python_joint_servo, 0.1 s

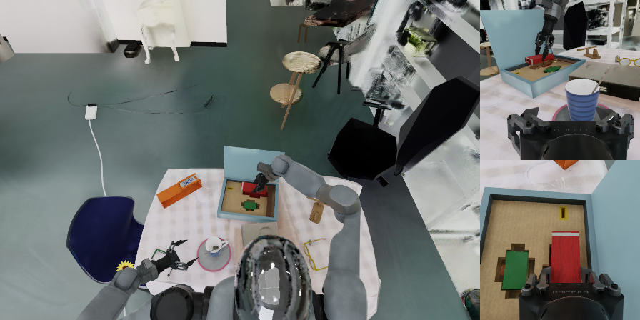R joints 18 74 -79 53 47 -23 -47, 651 -11 76, 15 41 -90, 99 -11 11, 48. L joints 141 -32 -59 -110 -41 -25 36, 292 272 106, 59 -74 -33, -79 -60 -6, 96. Camera -114 61 1258, 63 0 -78, 2 -100 1
right.servo_j([0.319, 1.292, -1.384, 0.921, 0.820, -0.397, -0.823])
right.gripper.move(0.048)
left.servo_j([2.456, -0.555, -1.028, -1.912, -0.719, -0.442, 0.629])
left.gripper.move(0.096)

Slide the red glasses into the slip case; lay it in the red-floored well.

right.servo_j([0.318, 1.292, -1.389, 0.917, 0.816, -0.399, -0.824])
right.gripper.move(0.005)
left.servo_j([2.458, -0.579, -0.951, -1.983, -0.677, -0.401, 0.543])
left.gripper.move(0.097)
